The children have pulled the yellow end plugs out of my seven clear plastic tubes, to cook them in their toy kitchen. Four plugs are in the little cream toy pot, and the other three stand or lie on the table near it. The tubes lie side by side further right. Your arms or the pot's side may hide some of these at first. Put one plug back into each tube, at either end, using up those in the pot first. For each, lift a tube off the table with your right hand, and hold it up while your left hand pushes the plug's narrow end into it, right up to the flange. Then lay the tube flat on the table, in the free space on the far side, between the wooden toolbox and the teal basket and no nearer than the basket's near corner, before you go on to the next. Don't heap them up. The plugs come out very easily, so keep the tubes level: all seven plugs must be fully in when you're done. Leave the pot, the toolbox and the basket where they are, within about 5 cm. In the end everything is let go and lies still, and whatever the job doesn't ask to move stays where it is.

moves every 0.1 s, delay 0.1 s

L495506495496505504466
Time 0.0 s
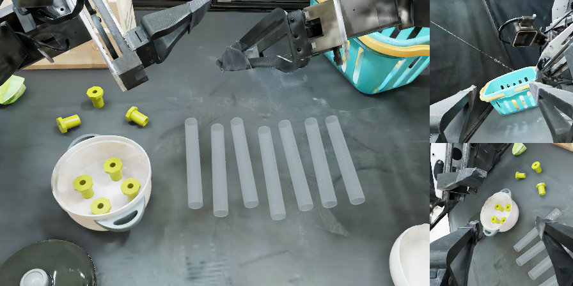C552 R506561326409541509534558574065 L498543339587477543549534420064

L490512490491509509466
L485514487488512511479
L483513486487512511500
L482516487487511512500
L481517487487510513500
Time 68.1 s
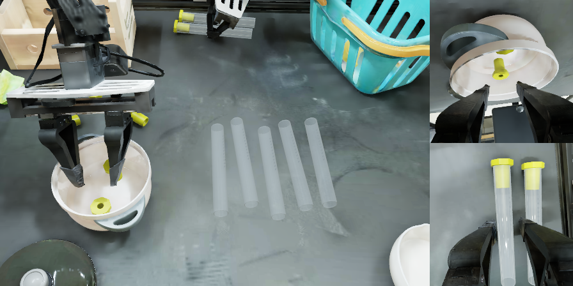C552 R502604402463591518513486598025 L469593306507587451600493501031

R496494497 L501508496500502502500
R496489498501499501500 L502507496500502502500
R494483498502499503500 L502507495500502502500
R494470493502501505500 L502506496
R496457488502504506500 L501504497500501501500
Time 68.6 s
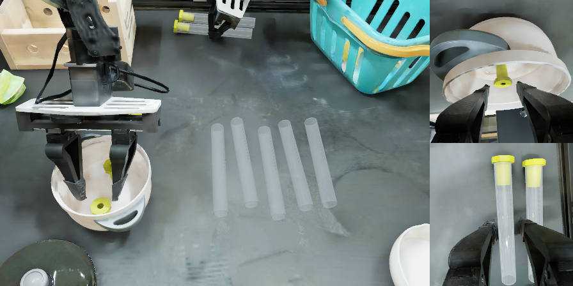C552 R503603401464591518514486598025 L469596304501587450600497499031

R495452486502505506500 L501502499
R499464478499510504500 L502502499500501501500
R505477471496515502500 L502503499
R508485466495518501500 L502503498
R509487465495518500500 L502502498
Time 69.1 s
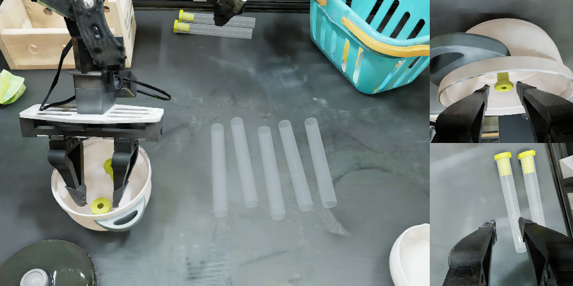C552 R507593394466591522535491593025 L469598303499587450600499498031

R510488465495519500500 L502501498499501500500
R512490465495519500500 L502501498
R513490465497519501500
R512490464498519501500
R513491463498520502500 L502499500
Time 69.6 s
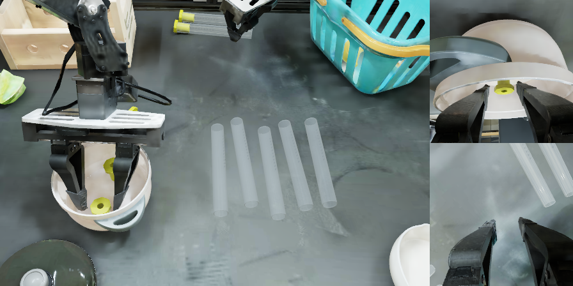C552 R515592380475594524565497576025 L469599303499586449600500498031

R513492462499520502500 L502499500
R514491462500519502500
R515493462500519502500
R516493462501519503500
R516494461502518504500
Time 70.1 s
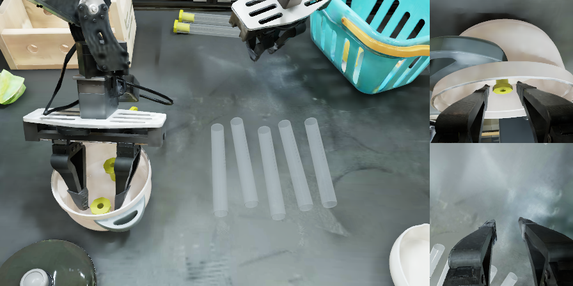C552 R524591364483594530588501548025 L469599303499586449600499497031

R510495472502511503500
R510496472503510504500
R514497469503513505500
R511497472503510504500
R510497469503508505500
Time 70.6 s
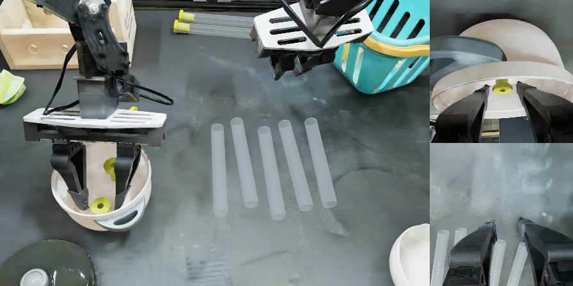C552 R530590352485592536596506527025 L469599303499586449600499497031

R514497467503511507500
R513497470503509507500
R513498468503507508500
R514500469503507508500
R513500469503506508500
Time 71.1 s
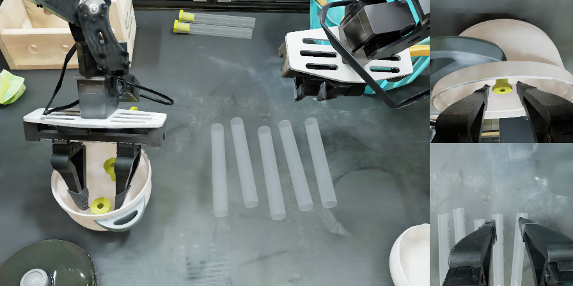C552 R537589340481589542598518508025 L469599303499586449600499497031

R509500477503503505500
R506505483503501502500
R504509487502501501500
R503510487502500500500
R503511488
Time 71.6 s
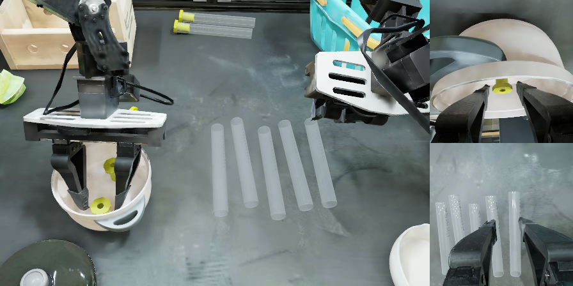C552 R540590332478586546597524502025 L469599303499586449600499497031

R502510490502499498500
R502510492
R502510491502500499500
R503509491
R502508492
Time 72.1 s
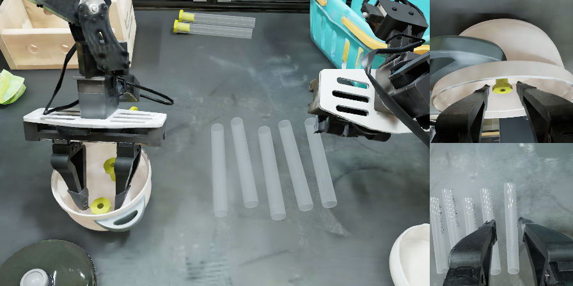C552 R541592329478585547597525500025 L469599303499586449600499497031

R502507494502498498500
R501506497502499498500
R500504497
R500504497
R500503497501498498500
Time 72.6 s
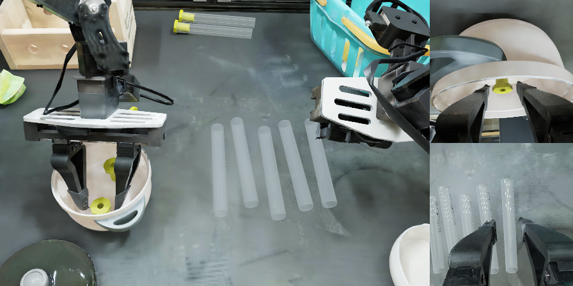C552 R542593329479585548597524500025 L469599303499586449600499497031

R499503497501498498500
R499502498
R499501499
R498500499
R498499499
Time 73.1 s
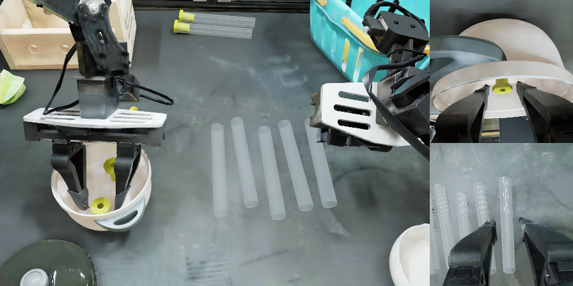C552 R542594328480585548597523501025 L469599303499586449600499497031

R498499499
hold
hold
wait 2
R499506501500500498500 L500500500500500500469
R500513502501501496500 L500500500500500500469
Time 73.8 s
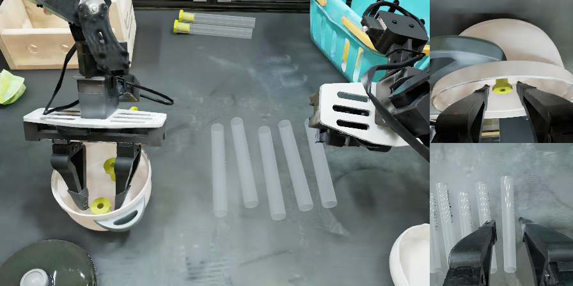C552 R541595328480585548598522502025 L469599303499586449600499497023

R500516502501501495500 L500500500500500500478
R498515502501501495500 L500499500500500500479
R498513502501501496500 L500489506501498497479
R499512502501502497500 L500479512502496494490
R500508502 L500480511501496495490
